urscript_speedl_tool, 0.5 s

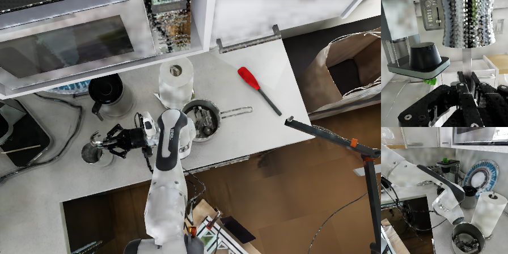R -327 1090 150, -98 -5 -21, 21 -10 -97, 12. Camera 1294, 0 98 20, 100 0 0

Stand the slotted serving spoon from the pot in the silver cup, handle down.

speedl(in_tool([-0.001, 0.000, -0.001, 0.01, 0.00, -0.01]), a=5)
rq_move(111)
